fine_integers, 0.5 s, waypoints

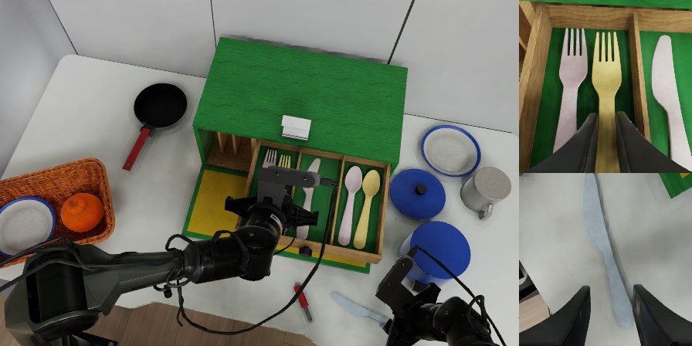R 183 -273 65, 13 23 -96, 87 -50 -1, 34. L 345 -17 183, 71 -6 -70, -1 -100 7, 13. Camera 12 -48 990, 42 8 -91, 20 -98 0
18304,-27330,6461,-25825,-14931,-3445,3355,34498,-1684,18282,28372,203,11891,1344

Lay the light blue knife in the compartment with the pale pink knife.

19049,-26661,865,-25819,-14921,-3401,3366,34489,-1670,18259,28373,202,11891,0
